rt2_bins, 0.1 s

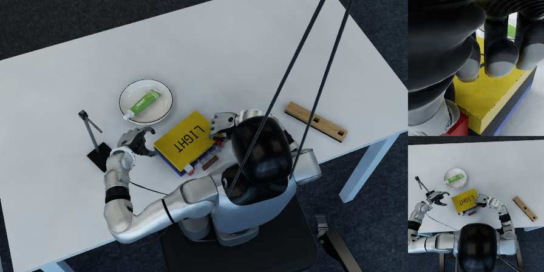R 263 -8 51, -33 24 -91, 46 88 7, 0, tips -42 85 123, -38 98 122, -32 75 77, -47 78 73, -57 80 60. L 259 203 136, -7 -72 -69, 98 -18 9, 58, tips 9 63 135, 7 135 131, 14 82 77, 29 84 75, 42 84 66. Camera -418 243 1305, 49 -14 -86, -28 -96 0

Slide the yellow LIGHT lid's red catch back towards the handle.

0 127 129 128 128 128 128 255 128 128 128 128 128 128 128 128 128 128 128 128 128 128 128 129 129 130 131 133 124 69 128 128 128 128 128 128 128 128 128 128 128 128 128 128 128
